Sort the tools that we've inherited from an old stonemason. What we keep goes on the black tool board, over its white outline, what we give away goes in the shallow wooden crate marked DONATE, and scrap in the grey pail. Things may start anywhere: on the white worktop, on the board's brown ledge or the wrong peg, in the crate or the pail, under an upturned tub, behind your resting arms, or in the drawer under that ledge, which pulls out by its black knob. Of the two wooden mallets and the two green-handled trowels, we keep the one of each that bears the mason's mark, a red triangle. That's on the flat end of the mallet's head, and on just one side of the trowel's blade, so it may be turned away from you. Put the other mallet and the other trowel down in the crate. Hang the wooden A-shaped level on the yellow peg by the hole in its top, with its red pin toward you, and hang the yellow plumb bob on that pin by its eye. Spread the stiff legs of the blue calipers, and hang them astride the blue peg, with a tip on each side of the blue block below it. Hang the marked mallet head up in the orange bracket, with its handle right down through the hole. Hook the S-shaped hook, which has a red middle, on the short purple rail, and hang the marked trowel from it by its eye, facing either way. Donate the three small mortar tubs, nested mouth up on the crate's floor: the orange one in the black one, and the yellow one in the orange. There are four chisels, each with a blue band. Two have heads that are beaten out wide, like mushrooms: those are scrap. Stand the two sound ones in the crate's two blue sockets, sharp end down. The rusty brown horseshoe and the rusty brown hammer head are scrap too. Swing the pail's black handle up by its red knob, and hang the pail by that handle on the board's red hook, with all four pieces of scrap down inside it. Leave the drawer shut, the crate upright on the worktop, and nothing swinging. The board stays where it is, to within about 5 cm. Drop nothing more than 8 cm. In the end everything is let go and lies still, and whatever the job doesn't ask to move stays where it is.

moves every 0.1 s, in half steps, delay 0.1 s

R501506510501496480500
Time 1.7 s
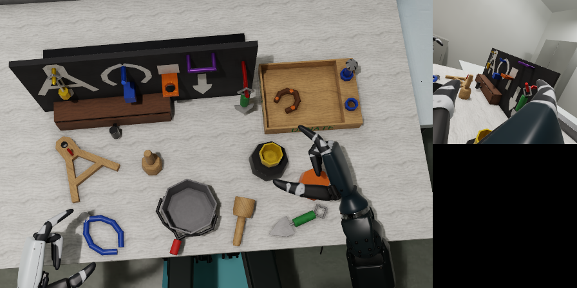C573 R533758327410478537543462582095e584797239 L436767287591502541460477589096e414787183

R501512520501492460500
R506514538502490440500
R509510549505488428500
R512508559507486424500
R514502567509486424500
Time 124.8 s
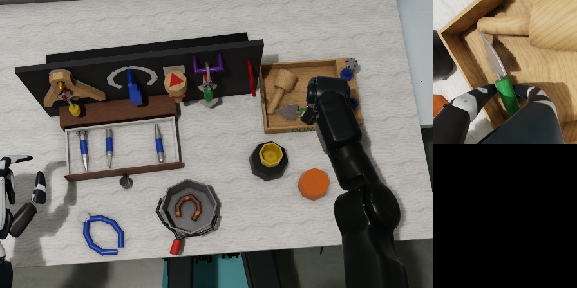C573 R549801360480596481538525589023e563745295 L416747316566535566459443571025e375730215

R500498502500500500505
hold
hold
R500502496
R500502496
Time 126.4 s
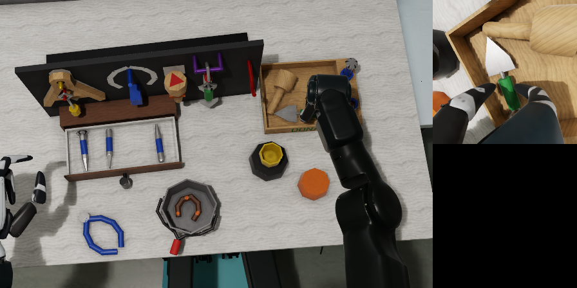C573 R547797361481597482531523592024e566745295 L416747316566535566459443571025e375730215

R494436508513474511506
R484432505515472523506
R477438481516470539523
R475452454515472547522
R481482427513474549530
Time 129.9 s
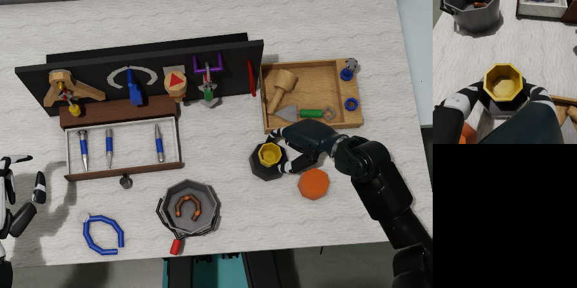C573 R527792335432571485477499597043e594771272 L416747316566535566459443571025e375730215

R498504498500500500461
R498502498
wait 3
R506480502
R514460503500504500490
R545440513500512500490
R575426525502520500490
R606442531502524500490
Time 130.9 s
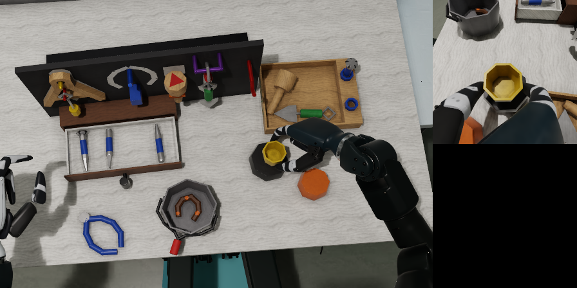C573 R533785336430571488483501599043e598769272 L416747316566535566459443571025e375730215

R623460528502524500490
R629492524502526498490
R629520518500526496490e565484456
R608540509498524498490e551496455
R592550504496520498490
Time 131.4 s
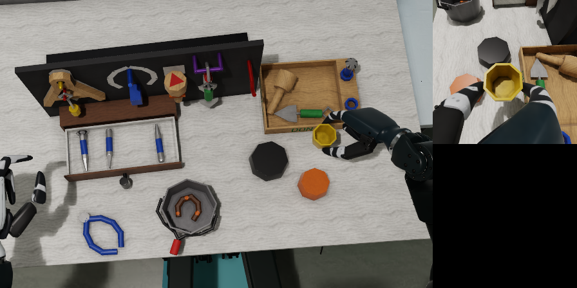C573 R559782342430571504503498600043e609765266 L416747316566535566459443571025e375730215

R564548498496514500490
R542542497498512500490
R522522497500506500490
R510508499
R506500500
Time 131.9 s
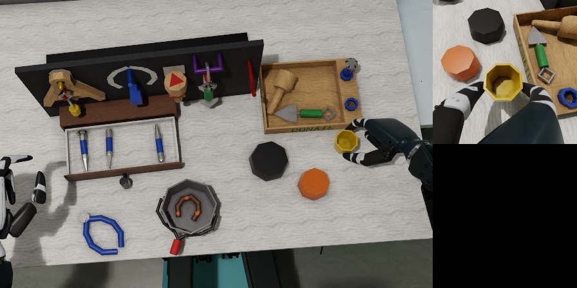C573 R567790341430571507510500599043e613766260 L416747316566535566459443571025e375730215

R504496502
R504494502
R502494502
R502496502
hold
hold
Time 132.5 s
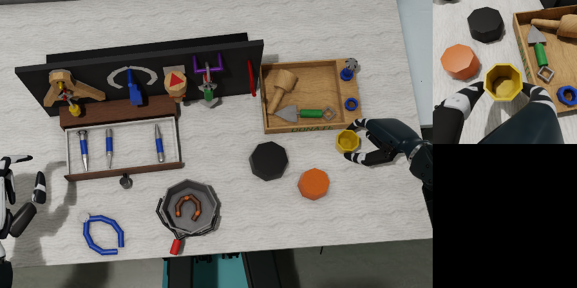C573 R568790341430571507510500599043e613767260 L416747316566535566459443571025e375730215

R500510500
R502522500
R502532498500498502490
R500538496
R500540496500498500490
R500538496
